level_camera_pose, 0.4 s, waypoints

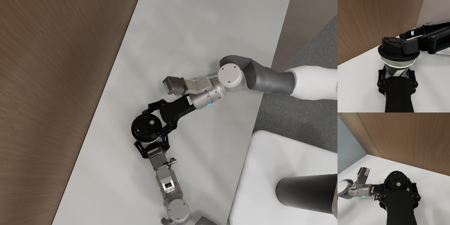R -52 935 163, -85 34 -40, -33 24 91, 66. L -62 1036 149, -35 31 88, 93 0 37, 67. Camera 1058, 0 98 20, 100 0 0
R487734291415534460467524591066 L484759287465531588593500537067

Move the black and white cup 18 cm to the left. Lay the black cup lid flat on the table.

R487729292413534464466514593045 L484759287464531588593501537065
